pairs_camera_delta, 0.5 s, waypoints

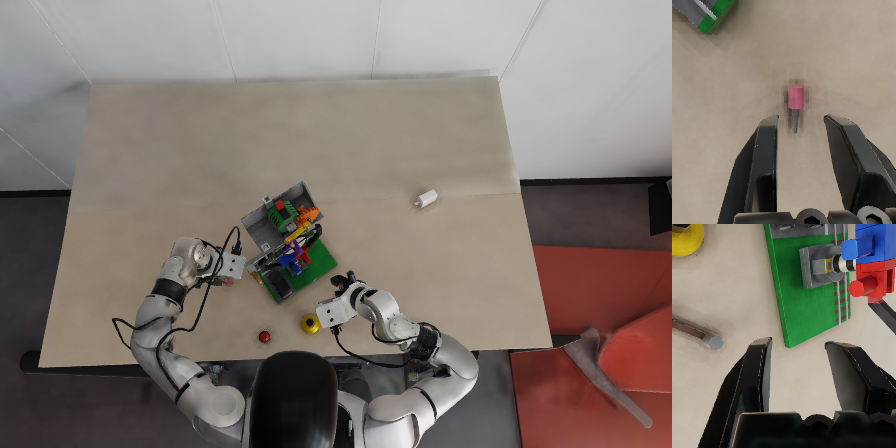R 0 139 1006, -45 -11 89, -33 -90 -28, 32. L -272 126 1075, 17 40 90, -18 91 -37, 26. Camera 1092, 1 -38 -92

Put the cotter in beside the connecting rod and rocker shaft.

R: position x=-38 y=+67 z=+24 rotation rx=-37.6 ry=-2.4 rz=-6.2 grip=+1 | L: position x=+0 y=+0 z=+0 rotation rx=+0.0 ry=+0.0 rz=+0.1 grip=+1
